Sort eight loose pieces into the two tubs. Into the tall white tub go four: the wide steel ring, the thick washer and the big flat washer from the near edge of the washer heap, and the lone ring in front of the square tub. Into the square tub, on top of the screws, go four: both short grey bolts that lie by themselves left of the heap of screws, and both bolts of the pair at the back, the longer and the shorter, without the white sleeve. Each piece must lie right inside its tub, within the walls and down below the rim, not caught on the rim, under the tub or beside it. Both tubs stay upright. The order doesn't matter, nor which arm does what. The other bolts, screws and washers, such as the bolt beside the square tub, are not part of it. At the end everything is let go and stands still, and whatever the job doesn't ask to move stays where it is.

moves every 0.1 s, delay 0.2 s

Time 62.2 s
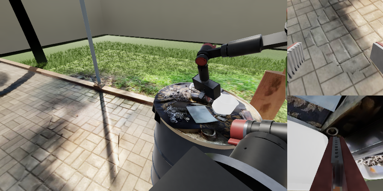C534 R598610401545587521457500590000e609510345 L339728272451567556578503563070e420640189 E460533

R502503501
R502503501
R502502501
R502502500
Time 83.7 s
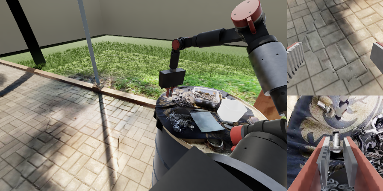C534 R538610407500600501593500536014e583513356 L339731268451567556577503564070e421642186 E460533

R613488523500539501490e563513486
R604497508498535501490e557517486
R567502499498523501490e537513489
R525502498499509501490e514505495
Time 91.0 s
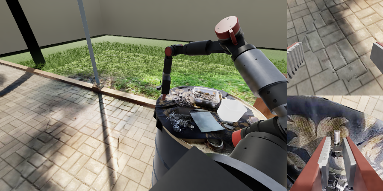C534 R532618414500600500513500599013e576523364 L339731268451567556577503564070e421642186 E460533

R501495500
hold
hold
hold
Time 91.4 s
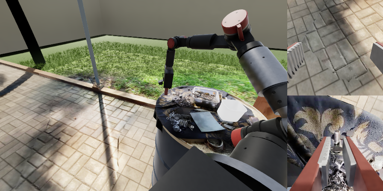C534 R534610414501600500513499599013e578520362 L339731268451567556577503564070e421642186 E460533

hold
R502499501500502500490e501500500
R508498504500507500490e504500500
R515497508500513500490e508500499
R523496510501519500490e513500499
R530495511501524500490e517500497
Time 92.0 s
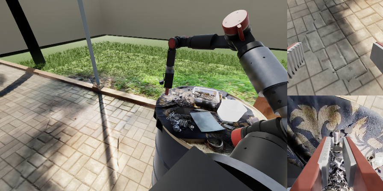C534 R536610415501600501520499598013e579520362 L339731268451567556577503564070e421642186 E460533

R535494513501528501490e518500497
R539494513501532501490e520501497
R542495511501534500490e521502497
R545496510500535500490e522503496
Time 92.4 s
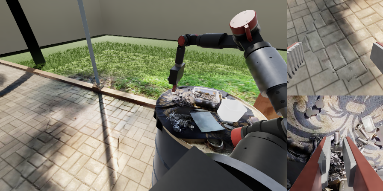C534 R550608420500600502557498582013e586520361 L339731268451567556577503564070e421642186 E460533

R546497508500535501490e522504496
R545498506500535501490e522503494
R543499503500534501490e521504495
R540500501500532501490e520505494
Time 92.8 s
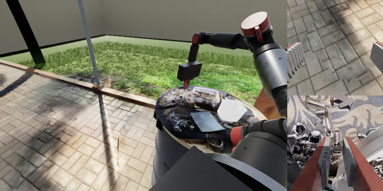C534 R569606424501600502592499540013e595521359 L339731268451567556577503564070e421642186 E460533

R537500500499528501490e517505495
R532501499499524500490e514505496
R525502498499520500490e512504496
R519502498500515500490e509503497
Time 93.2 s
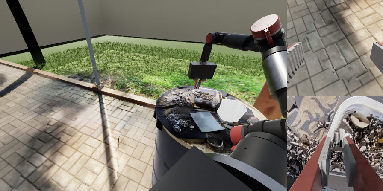C534 R586606424500600501600500494013e603523356 L339731268451567556577503564070e421642186 E460533

R511501499500508500490e506501498
R503500500e501501500
hold
hold
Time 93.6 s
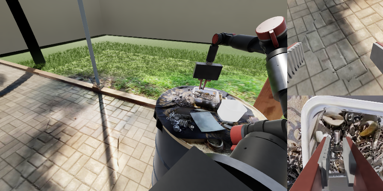C534 R593606424500600501597500475013e607524355 L339731268451567556577503564070e421642186 E460533

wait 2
R500506500
R500512500
R500514500
R501514500
